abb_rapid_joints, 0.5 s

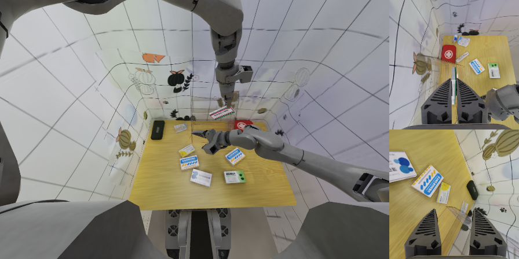R joints -42 -60 -47 -132 -43 -6 42, 416 6 149, 40 57 -72, 47 55 69, 112. L joints -68 0 118 -80 -89 48 -26, 523 -156 342, 15 -27 -95, -99 -4 -14, 13. Base. Head 0 53. Camera 53 25 745, 60 1 -80, 1 -100 0
T_ROB_R: MoveAbsJ [-42.3,-60.1,-46.9,-131.6,-43.4,-6.2,41.6], vmax, fine, tool0;
T_ROB_R: g_MoveTo 112.0;
T_ROB_L: MoveAbsJ [-68.0,0.3,118.2,-79.9,-89.0,48.0,-26.0], vmax, fine, tool0;
T_ROB_L: g_MoveTo 13.2;
Set_base [0.0,0.0,0.0];
Set_head [0.0,53.2];

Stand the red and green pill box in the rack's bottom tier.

T_ROB_R: MoveAbsJ [-21.8,-44.6,-66.7,-115.2,-25.3,-16.0,47.0], vmax, fine, tool0;
T_ROB_R: g_MoveTo 113.0;
T_ROB_L: g_MoveTo 10.0;
Set_base [-0.1,0.0,0.0];
